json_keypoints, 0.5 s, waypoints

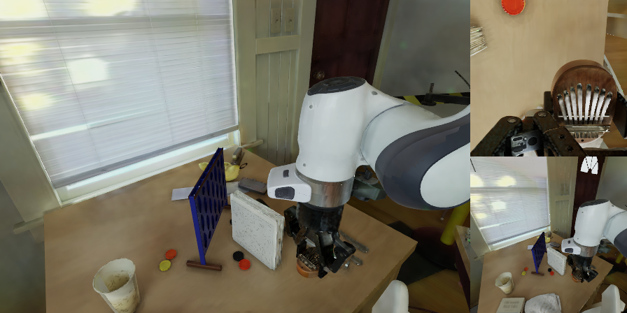R 459 170 167, 1 1 -100, -87 50 0, 51. Camera 425 524 587, 41 -78 -47, -90 -44 -6
{"arm": {"points": [458.3, 169.1, 287.4, 490.2, 152.1, 167.6, 428.4, 187.5, 167.3]}}

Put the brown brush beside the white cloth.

{"arm": {"points": [464.4, 170.7, 201.0, 477.7, 163.2, 80.9, 450.7, 178.7, 81.0]}}
